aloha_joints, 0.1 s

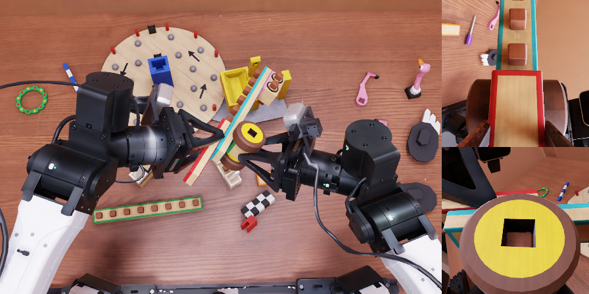R joints 20 54 47 -16 -47 10, 236 -40 313, 35 89 -27, 78 -44 -44, 31. L joints -21 71 74 -46 47 -64, 248 26 338, 20 -86 -46, 26 -41 87, 31. Camera 48 24 895, 32 -2 -95, -3 -100 1
[-0.359, 1.240, 1.285, -0.806, 0.828, -1.124, 0.34, 0.342, 0.950, 0.826, -0.282, -0.821, 0.169, 0.34]

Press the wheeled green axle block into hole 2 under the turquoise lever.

[-0.397, 1.246, 1.266, -0.851, 0.942, -1.129, 0.00, 0.345, 0.970, 0.851, -0.179, -0.818, 0.173, 0.00]
